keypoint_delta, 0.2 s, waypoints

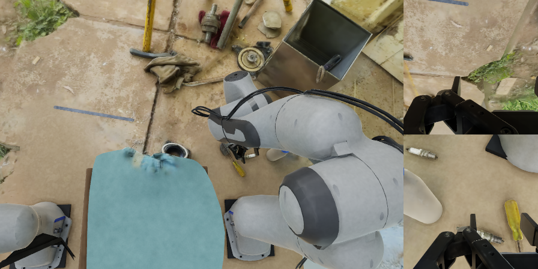R 277 946 189, 32 80 -52, -86 1 -51, 57. L -500 641 305, -2 88 48, -100 -1 -2, 88. Camera 1029, 10 96 27, 99 -11 0

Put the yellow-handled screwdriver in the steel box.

R490514472490507503498505508 L500500500496500500505500500
